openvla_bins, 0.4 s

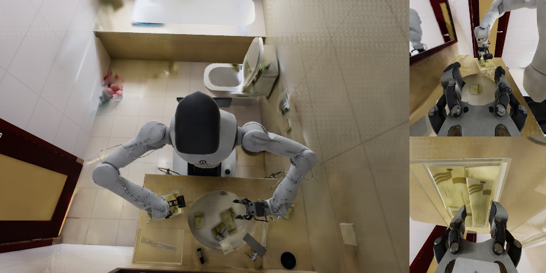R -230 459 1250, 3 37 93, 27 89 -37, 54. L 165 391 1067, -99 0 -16, -6 -91 42, 71. Camera 1372, 0 -39 -92

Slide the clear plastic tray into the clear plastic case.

108 93 132 127 126 129 48 128 128 128 128 128 128 153
